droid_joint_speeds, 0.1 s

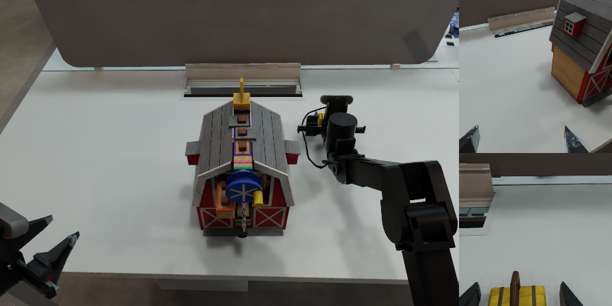R joints 7 153 107 33 10 3, 700 -239 28, 97 -5 -24, -5 -100 -1, 55. L joints 34 39 33 -28 58 31, 245 296 216, 84 -45 -30, -47 -88 0, 60. Camera -1 -1 701, 64 4 -77, 2 -100 -3

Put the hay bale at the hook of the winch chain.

[0.00, 0.00, -0.02, 0.02, 0.00, 0.00, 0.39, 0.00, 0.00, 0.00, 0.00, 0.00, 0.00, 0.32]
